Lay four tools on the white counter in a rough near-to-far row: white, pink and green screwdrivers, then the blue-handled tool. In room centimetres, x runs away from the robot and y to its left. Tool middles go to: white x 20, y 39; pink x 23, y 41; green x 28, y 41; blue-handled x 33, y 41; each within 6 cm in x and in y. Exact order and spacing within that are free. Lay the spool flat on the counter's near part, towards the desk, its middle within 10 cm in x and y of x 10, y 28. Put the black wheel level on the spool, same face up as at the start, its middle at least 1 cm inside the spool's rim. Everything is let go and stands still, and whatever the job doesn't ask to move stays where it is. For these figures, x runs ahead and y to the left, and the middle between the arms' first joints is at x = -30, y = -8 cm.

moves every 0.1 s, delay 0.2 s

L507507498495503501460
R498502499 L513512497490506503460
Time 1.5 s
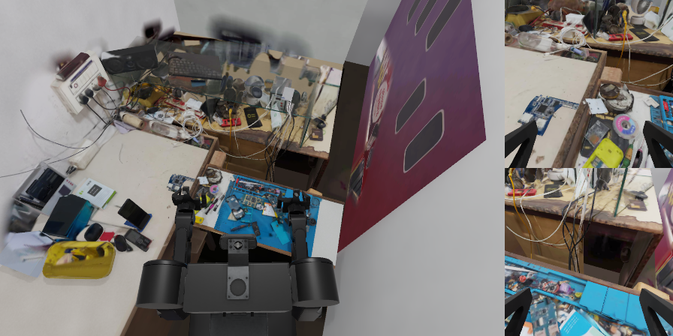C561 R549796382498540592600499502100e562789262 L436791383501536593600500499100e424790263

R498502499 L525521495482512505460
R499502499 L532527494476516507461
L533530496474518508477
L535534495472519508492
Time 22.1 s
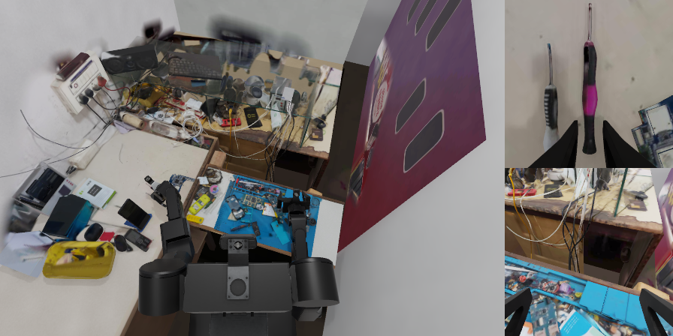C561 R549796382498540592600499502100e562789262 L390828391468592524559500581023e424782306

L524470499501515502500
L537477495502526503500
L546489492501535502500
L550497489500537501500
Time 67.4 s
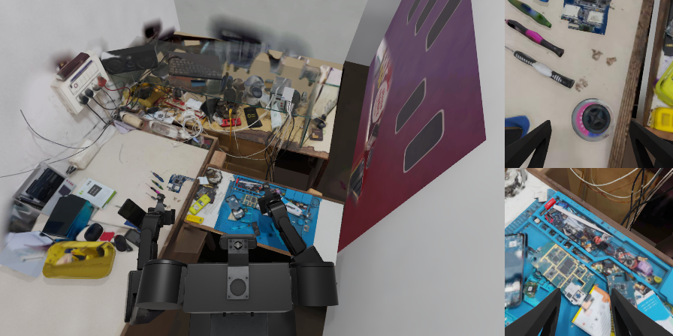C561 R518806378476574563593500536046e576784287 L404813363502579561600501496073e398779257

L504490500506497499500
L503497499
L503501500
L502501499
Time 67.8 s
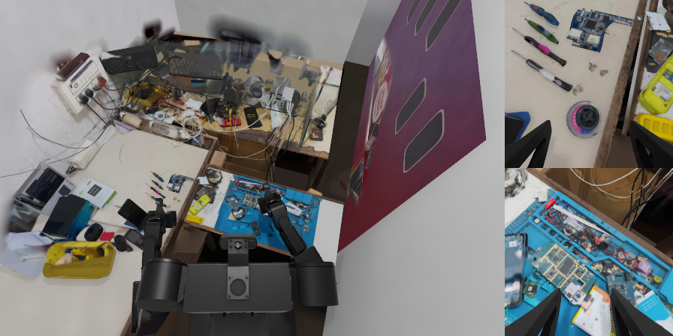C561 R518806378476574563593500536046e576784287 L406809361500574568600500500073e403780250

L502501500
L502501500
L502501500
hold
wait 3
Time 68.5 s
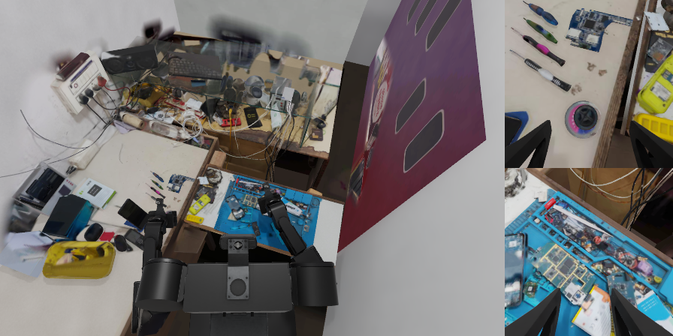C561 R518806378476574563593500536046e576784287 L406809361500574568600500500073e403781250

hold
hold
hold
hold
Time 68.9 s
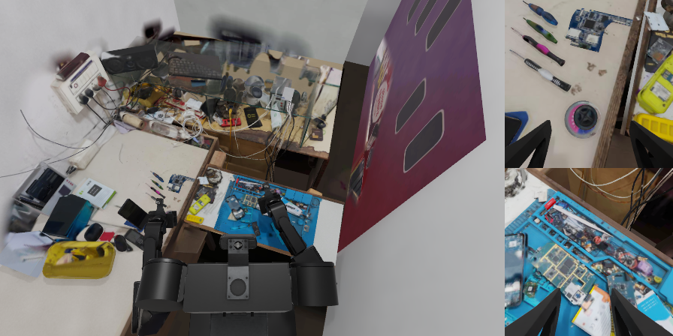C561 R518806378476574563593500536046e576784287 L406809361500574568600500500073e403781250

hold
hold
hold
hold
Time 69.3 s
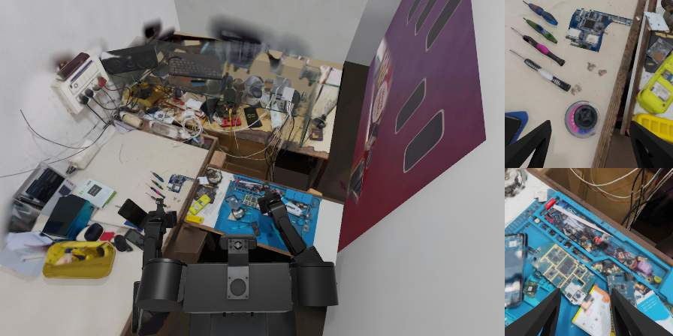C561 R518806378476574563593500536046e576784287 L406809361500574568600500500073e403781250

hold
hold
hold
hold
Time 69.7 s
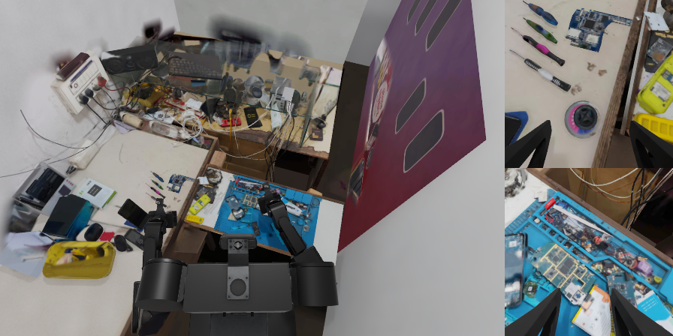C561 R518806378476574563593500536046e576784287 L406809361500574568600500500073e403781250

done
